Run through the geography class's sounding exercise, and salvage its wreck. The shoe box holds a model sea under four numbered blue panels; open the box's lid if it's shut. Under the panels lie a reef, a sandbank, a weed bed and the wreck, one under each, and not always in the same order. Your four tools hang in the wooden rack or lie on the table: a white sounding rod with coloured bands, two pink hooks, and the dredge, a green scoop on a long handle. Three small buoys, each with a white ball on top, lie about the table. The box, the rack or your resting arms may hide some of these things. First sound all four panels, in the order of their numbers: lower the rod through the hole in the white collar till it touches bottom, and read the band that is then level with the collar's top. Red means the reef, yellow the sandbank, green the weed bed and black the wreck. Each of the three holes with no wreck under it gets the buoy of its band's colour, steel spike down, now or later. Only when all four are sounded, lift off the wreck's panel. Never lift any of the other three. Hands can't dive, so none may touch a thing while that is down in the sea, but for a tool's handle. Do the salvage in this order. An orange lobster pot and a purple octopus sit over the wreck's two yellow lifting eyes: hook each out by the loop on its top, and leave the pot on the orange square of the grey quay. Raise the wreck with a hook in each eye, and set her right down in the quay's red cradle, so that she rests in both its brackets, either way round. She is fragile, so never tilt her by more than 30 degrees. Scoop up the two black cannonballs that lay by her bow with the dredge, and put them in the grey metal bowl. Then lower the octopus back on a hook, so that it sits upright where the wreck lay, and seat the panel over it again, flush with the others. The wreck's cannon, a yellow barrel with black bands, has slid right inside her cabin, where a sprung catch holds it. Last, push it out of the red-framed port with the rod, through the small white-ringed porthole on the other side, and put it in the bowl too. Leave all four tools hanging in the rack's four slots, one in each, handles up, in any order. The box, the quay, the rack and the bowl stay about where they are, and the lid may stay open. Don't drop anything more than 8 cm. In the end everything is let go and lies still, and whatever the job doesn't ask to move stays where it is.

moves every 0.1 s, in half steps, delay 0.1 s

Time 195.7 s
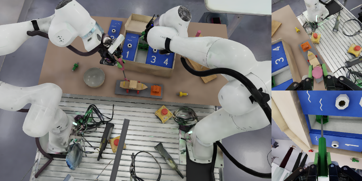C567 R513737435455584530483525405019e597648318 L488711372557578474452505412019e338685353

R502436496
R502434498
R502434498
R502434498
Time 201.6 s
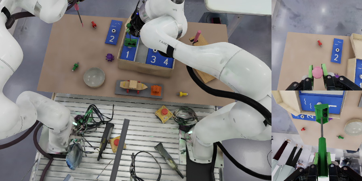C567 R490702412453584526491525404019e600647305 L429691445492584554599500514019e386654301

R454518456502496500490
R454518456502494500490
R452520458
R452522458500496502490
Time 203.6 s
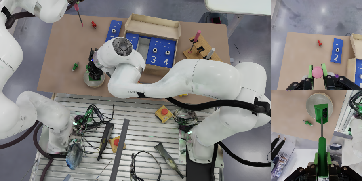C567 R447721370450584519508526404019e587649313 L429691445492584554599500514019e386654301

R485528489
R488522493
R492516494502498502490
R494514494
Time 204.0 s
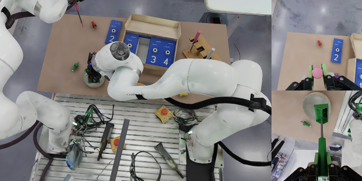C567 R445726368449584519508526404019e585649315 L429691445492584554599500514019e386654301

R494516496
R494514496
R492514494
R494510496
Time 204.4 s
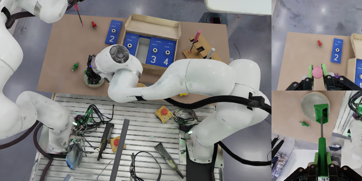C567 R444728367449584519508527404019e585649316 L429691445492584554599500514019e386654301

R496506498
hold
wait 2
R499502510492500500490
R497504522484500499490
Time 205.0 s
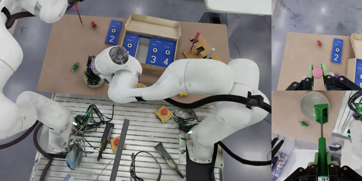C567 R444729368449584517507524403019e583650318 L429691445492584554599500514019e386654301

R496504530480498499490
R493502528482498499490
R495502522482498499490
R497502522482498499490
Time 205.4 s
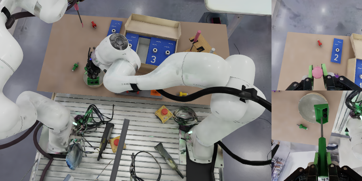C567 R443730374450586507508512401019e581651323 L429691445492584554599500514019e386654301

R495500524480498499490
R495502524482498499490
R495502524482498499490
R495502526482500499490
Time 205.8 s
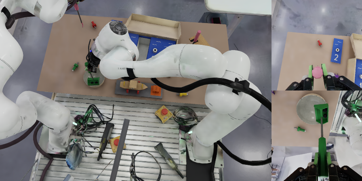C567 R443731379450587496508500400019e579653328 L429691445492584554599500514019e386654301

R495502524480498499490
R495500524480498499490
R495504524480498499490
R495506524482498499490
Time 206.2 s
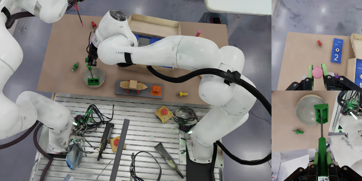C567 R443732385452586484508486401019e576656335 L429691445492584554599500514019e386654301

R495508520482498501490
R497508522482498501490
R497510520484498499490
R495510520484500499490
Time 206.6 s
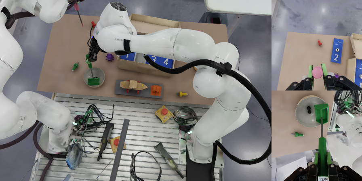C567 R443734390452584474508474404019e573660343 L429691445492584554599500514019e386654301

R493510520482500499490
R497510522482498499490
R495510524482498499490
R495510522482500501490
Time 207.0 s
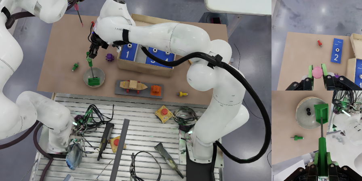C567 R442737395453581464507463407019e570665350 L429691445492584554599500514019e386654301

R495510520482500501490
R497508522482498499490
R495508522482498499490
R493508522482498499490
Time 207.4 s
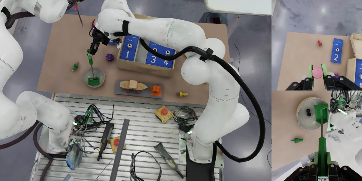C567 R442740400454576454507452413019e568672358 L429691445492584554599500514019e386654301

R495510522484500499490
R495508520484498499490
R497502510490498501490
R496498502
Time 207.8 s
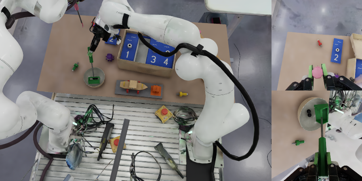C567 R441742404454571447507443418019e565679364 L429691445492584554599500514019e386654301

R498496494
R498498494
hold
hold
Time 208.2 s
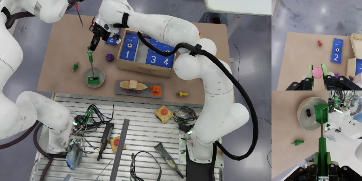C567 R441742404454571447507443418019e565678363 L429691445492584554599500514019e386654301

R499476488506500502490
R501456478514500501490
R504442470518502501490
R504448470518500499490
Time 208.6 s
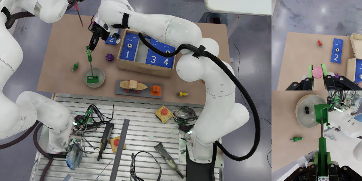C567 R441732400453575454508452413019e567673358 L429691445492584554599500514019e386654301

R505458478518500501490
R503454476518500501490
R503472484510502499490
R504494494
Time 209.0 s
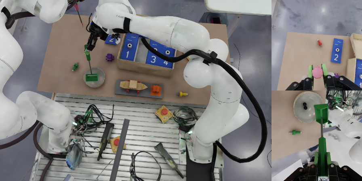C567 R442724395453579461507460409019e570666352 L429691445492584554599500514019e386654301

R500510506
R498504504
R498496498
hold
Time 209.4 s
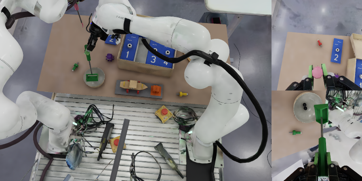C567 R441725396453579461507460409019e570666351 L429691445492584554599500514019e386654301

hold
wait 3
R504498500502498500490e502498500
R516492503506492502490e506494496
R536484508510486501490e513486487
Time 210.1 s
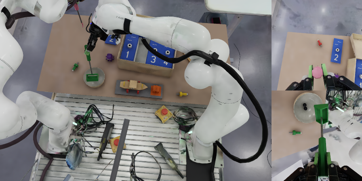C567 R442725396454580462510462408019e571665350 L429691445492584554599500514019e386654301

R559474513516480499490e521478481
R573468514520474497490e525474475
R587464513522468497490e528472468
R601462513522464497490e532470462
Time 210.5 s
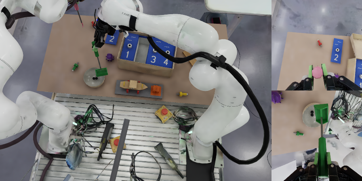C567 R456719399462585465527474407019e575660346 L429691445492584554599500514019e386654301

R613456514522464497490e538466458
R623452510522462495490e540466452
R628448505522460495490e539470448
R634448499520458493490e539472446
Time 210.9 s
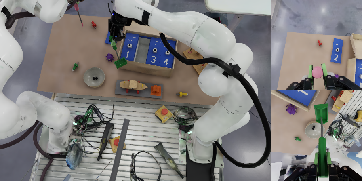C567 R481709402474592470552488416019e583654337 L429691445492584554599500514019e386654301

R636448495516460493490e539476444
R636448489512460493490e537480444
R629450483510462495490e535482444
R623452476506466494490e531486442
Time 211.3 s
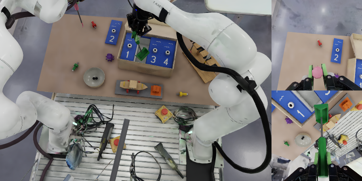C567 R509697400487596474574492434019e590650326 L429691445492584554599500514019e386654301

R615456472504470494490e529490446
R601462473502474496490e526492453
R585468472502476498490e524494455
R569476472500480498490e518496461
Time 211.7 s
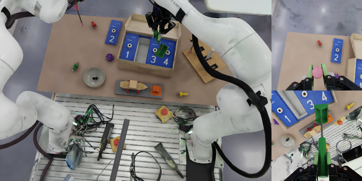C567 R531689394495596474586491450019e595648316 L429691445492584554599500514019e386654301

R549482479500488500490e513498471
R530490490500494500490e507500484
R512498497e504500494
hold
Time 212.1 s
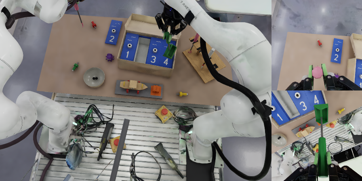C567 R538686391498596474589490455019e597647312 L429691445492584554599500514019e386654301

hold
hold
hold
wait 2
R502502500500498500490e502500498
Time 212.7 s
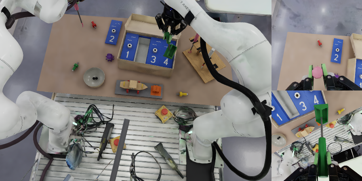C567 R538686391498596474589490455019e597647312 L429691445492584554599500514019e386654301

R510510503500494500490e502500498
R524522509500490500490e504500496
R539536512498484500490e506500492
R551544511498480498490e505500490
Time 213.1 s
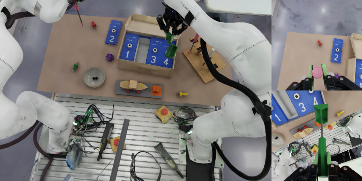C567 R542690393500596473592490462019e598647311 L429691445492584554599500514019e386654301

R559552511498476498490e507500488
R567556511496472500490e509500485
R574562506494470500490e509500483
R580566504492468500490e507500484
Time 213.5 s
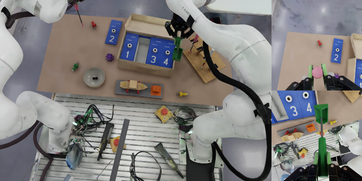C567 R556702395506595470597488481019e599647309 L429691445492584554599500514019e386654301

R582570498492464500490e509500482
R586570494490464503490e511500481
R585568488488464503490e511500481
R585566482488464505490e509502482
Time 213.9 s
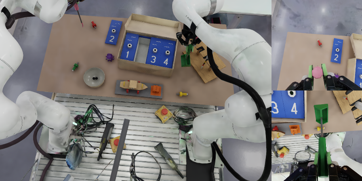C567 R575718394515592464599489512019e601647306 L429691445492584554599500514019e386654301

R579564478488464505490e507502480
R575560474486466505490e507502480
R567554472486468505490e505502486
R559548475486470507490e505502488
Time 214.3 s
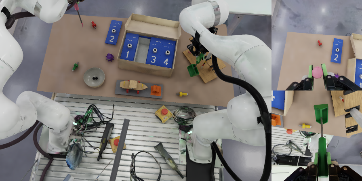C567 R590730389521589459593496537019e603648303 L429691445492584554599500514019e386654301

R551538475488474507490e507502486
R541530478490480505490e505502488
R529522484494486504490e503502490
R515514489496492502490e502502492
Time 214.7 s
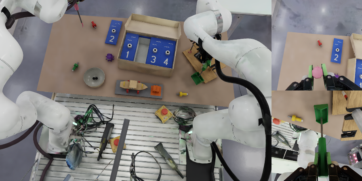C567 R597736385523587456587501549019e604648302 L429691445492584554599500514019e386654301

R508504496e500500494
hold
hold
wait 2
R512500507
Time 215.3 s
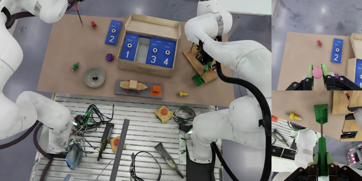C567 R598737384524587456587502550019e604648302 L429691445492584554599500514019e386654301

R527500513
R535502518502502502490
R533502520
R529502517
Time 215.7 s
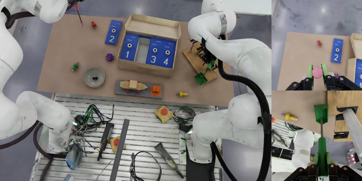C567 R604737387522587457587502549019e604648303 L429691445492584554599500514019e386654301

R529502517
R525502515
R523500513
R519500511
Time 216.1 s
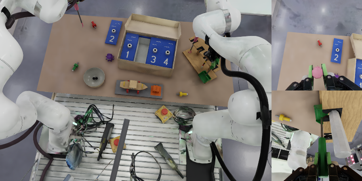C567 R609737390523587457587502549019e604647305 L429691445492584554599500514019e386654301

R521502513
R513502509
R510502507
R510500505
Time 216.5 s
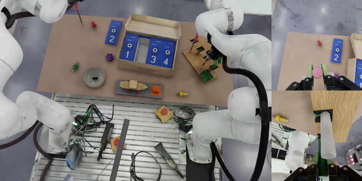C567 R612737392523587457587502549019e604647307 L429691445492584554599500514019e386654301

R515500509
R512502507
R504504504
R500508500
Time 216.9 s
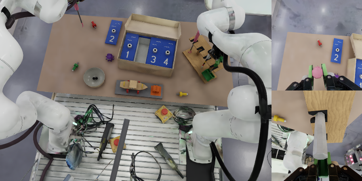C567 R614738393523587457587502549019e604647308 L429691445492584554599500514019e386654301

R500510500
R500512500
R500508500
hold
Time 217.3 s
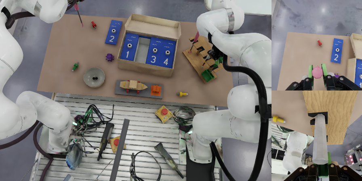C567 R614739393523587457587502550019e604647308 L429691445492584554599500514019e386654301

hold
hold
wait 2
R500500500500500500522
R500500500500500500522
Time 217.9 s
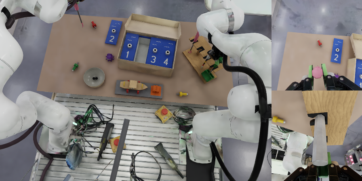C567 R614739393523587457587502549019e604647308 L429691445492584554599500514019e386654301

R500500500500500500522
R500500500500500500513
hold
hold
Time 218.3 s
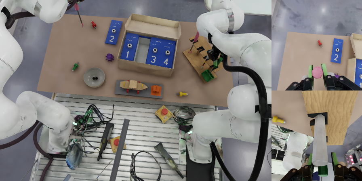C567 R614739393523587457587502549041e604647308 L429691445492584554599500514019e386654301

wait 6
R495480510
R491462518
R487448525
R485454523
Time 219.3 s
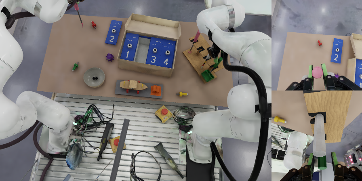C567 R613733396523588457587501549041e604647310 L429691445492584554599500514019e386654301

R485456523
R485454523
R491470515
R496492504
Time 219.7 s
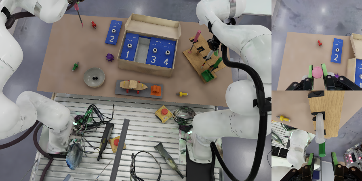C567 R611724401523587457587501549041e603647313 L429691445492584554599500514019e386654301

R498504498
hold
hold
hold
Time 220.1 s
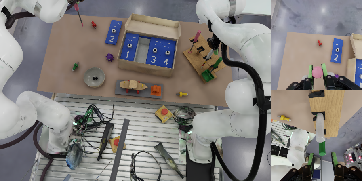C567 R610725400523587457587502549041e603647313 L429691445492584554599500514019e386654301

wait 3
L522520499500504500490e496500504
L575566488500516500490e491498513
L636624465500530500490e481498521
L663654437502538500490e477498525
L642640424502536498490e479498523
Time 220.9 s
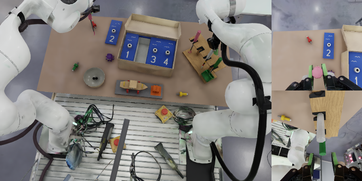C567 R610725400523587457587502549041e603647313 L453713438502584554600501495019e384654304

L587588439500524498490e487500515
L531532476500508498490e494500506
hold
L498496502
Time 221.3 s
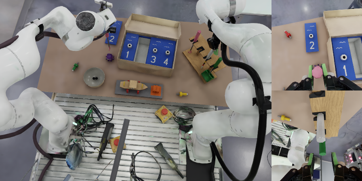C567 R610725400523587457587502549041e603647314 L464724431508584554599500485019e382654307

hold
hold
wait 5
L498518500502502500490
L498536500504502500490
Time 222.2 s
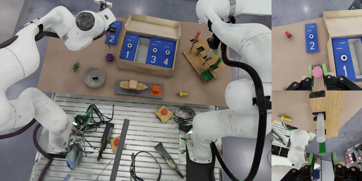C567 R610725400523587457587502549041e603647314 L464724431508584554599501484019e382654307

L498544500
L500536504
L502530504
L502530504
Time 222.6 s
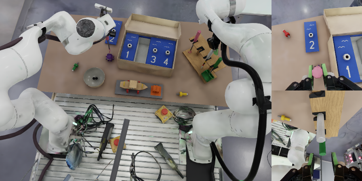C567 R610725400523587457587502549041e603647314 L464733430509583555599500484019e384653307

L500518502
L498504502
L498498496
L497498488
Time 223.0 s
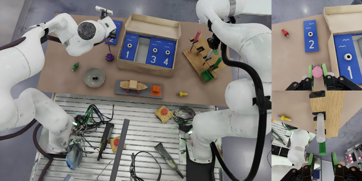C567 R610725400523587457587502549041e603647314 L464735430509583555599500484019e384653308

L497500484
L497500484
L497500484
L497500484
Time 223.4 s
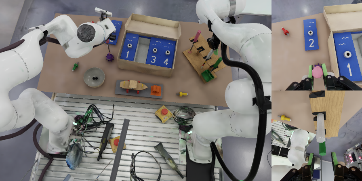C567 R610725400523587457587502549041e603647314 L463735427509583555599500484019e383654305

L497492488
L500486494
L500482498
L500482500
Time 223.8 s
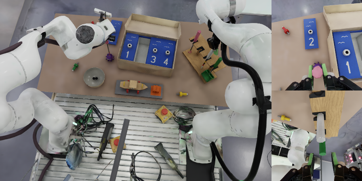C567 R610725400523587457587502549041e603647314 L463733426509583555599500484019e381654304

L500468500
L500454500
L500440498
L500440498
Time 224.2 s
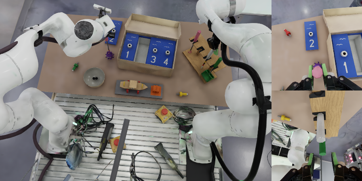C567 R610725400523587457587502549041e603647314 L463724426509583556599500484019e379655302

L500466500
L500490500
L500506500
hold
